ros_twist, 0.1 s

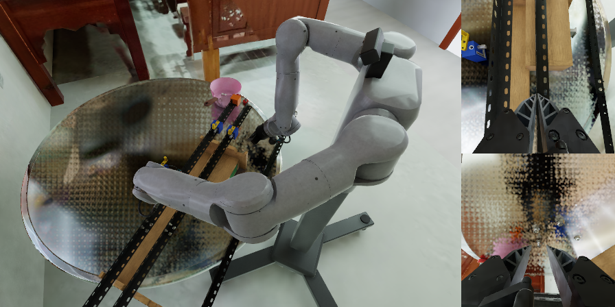R 384 -146 24, 61 -11 -78, 18 98 0, 26. L 461 317 107, 0 -31 -95, -100 1 0, 2. Camera 120 640 940, 26 -56 -78, -91 -42 0

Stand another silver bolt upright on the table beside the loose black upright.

right_twist: {linear: {x: 0.015, y: -0.003, z: -0.020}, angular: {x: 0.00, y: 0.00, z: 0.00}}
right_gripper: {position: 0.026}
left_twist: {linear: {x: 0.000, y: 0.000, z: 0.000}, angular: {x: 0.00, y: 0.00, z: 0.00}}
left_gripper: {position: 0.000}
